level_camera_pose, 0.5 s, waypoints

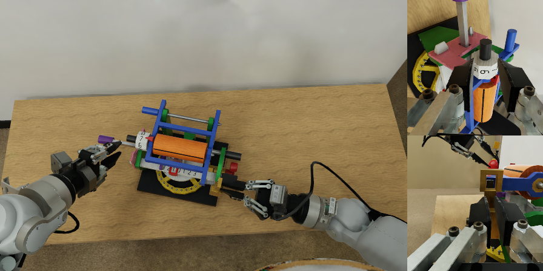R 44 858 258, -97 -13 21, 22 -5 97, 12. L -191 811 331, 41 59 69, 13 -79 60, 28. Camera 1214, 0 91 41, 100 0 0
R511715314403487521522495597012 L452703333541559569513421560028

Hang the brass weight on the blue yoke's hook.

R511716314403487522523495597000
